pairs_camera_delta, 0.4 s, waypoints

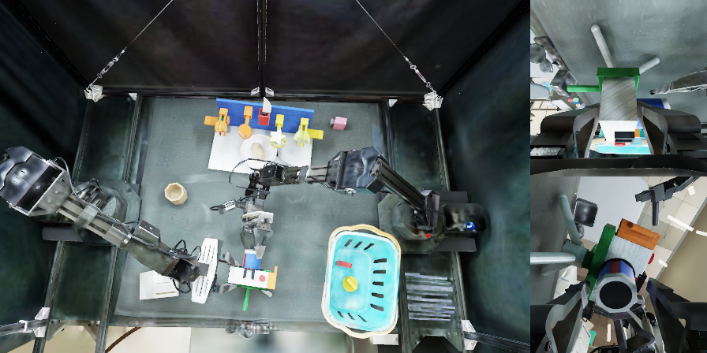R -31 212 901, -11 95 -30, 37 -24 -90, 60. L -80 259 873, 55 34 76, 15 -94 31, 40. Camera 1043, 1 -30 -95

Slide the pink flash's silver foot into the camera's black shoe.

R: position x=+25 y=-51 z=-3 rotation rx=+2.1 ry=+1.0 rz=+2.5 grip=+1 | L: position x=-1 y=-5 z=+15 rotation rx=+0.5 ry=-2.0 rz=-1.0 grip=-40
